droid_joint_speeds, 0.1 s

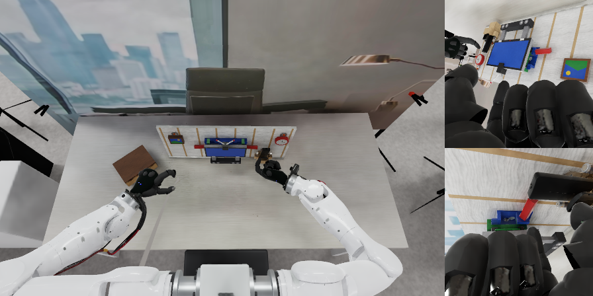R joints -77 -34 47 -92 -133 12 -33, 494 -190 164, 83 4 -55, -18 -93 -34, 43, tips -28 -120 197, -16 -173 198, -19 -118 105, -9 -115 98, 5 -116 88. L joints -93 -9 136 -123 7 -10 38, 368 192 279, 4 -85 -52, 99 -5 15, 32, tips -23 135 201, -15 170 194, -13 122 113, 1 121 103, 13 122 91. Camera 22 -5 1233, 45 1 -89, -2 -100 -2

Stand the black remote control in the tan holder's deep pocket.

[-0.19, 0.18, 0.17, -0.27, 0.74, -0.26, 0.00, 0.53, 0.000, 0.000, 0.000, 0.000, 0.000, 0.000, 0.000, 0.000, 0.000, 0.000, 0.000, 0.000, 0.000, 0.000, 0.000, 0.00, 0.00, 0.00, 0.00, 0.00, 0.00, 0.00, 0.64, 0.000, 0.000, 0.000, 0.000, 0.000, 0.000, 0.000, 0.000, 0.000, 0.000, 0.000, 0.000, 0.000, 0.000, 0.000]
